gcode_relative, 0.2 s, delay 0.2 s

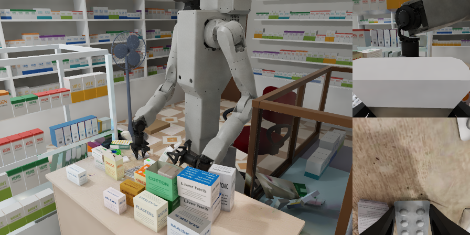R 442 -37 14, -1 0 -100, 100 0 -1, 40. L 336 164 110, 44 -88 17, -90 -44 0, 69. Base. Head 0 66. Camera 1054 1336 813, -51 -79 -34, -84 54 0

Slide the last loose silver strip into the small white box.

T1 G91 G1 X-8.5 Y13.7 Z35.1 A7.0 B1.5 C2.4 S35.2
T2 G91 G1 X0.0 Y0.0 Z0.0 A0.0 B0.0 C0.0 S66.0
